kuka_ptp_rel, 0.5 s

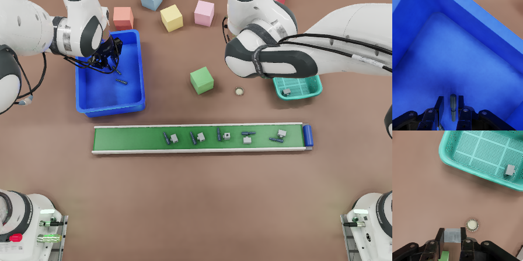R joints 61 23 -20 -113 1 136 101, 474 -129 133, 10 -8 -99, -85 -52 -4, 24. L joints -43 28 20 -122 -18 149 -55, 530 320 35, 0 0 -100, 70 -71 0, 22. Camera -86 0 1038, 34 2 -94, 0 -100 -2

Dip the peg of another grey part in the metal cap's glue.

R: PTP_REL {A1 1.51, A2 9.59, A3 4.09, A4 15.22, A5 0.56, A6 -6.62, A7 -2.29}
R: GRIP(0.4)
L: PTP_REL {A1 -0.12, A2 0.02, A3 0.09, A4 0.00, A5 0.00, A6 0.00, A7 0.00}
L: GRIP(22.4)
